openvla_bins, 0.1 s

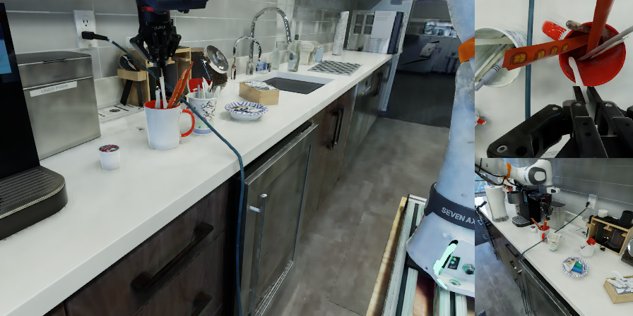R -194 -219 809, 0 88 48, -69 34 -63, 11. Camera 331, 5 -91 -41

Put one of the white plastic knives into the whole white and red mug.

129 133 130 128 129 128 0
